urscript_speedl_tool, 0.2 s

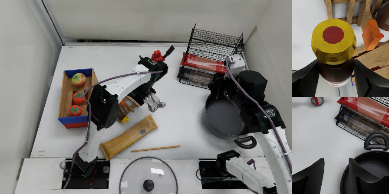R 271 646 425, -25 42 87, 96 0 28, 36. L -58 837 500, -29 96 6, -68 -15 -72, 50. Camera 951, 1 87 49, 100 -1 0

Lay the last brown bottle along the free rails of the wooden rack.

speedl(in_tool([0.000, 0.000, 0.000, 0.00, 0.00, 0.00]), a=5) # right
rq_move(150) # right
speedl(in_tool([0.018, -0.020, 0.068, 0.00, -0.02, 0.03]), a=5) # left
rq_move(233) # left
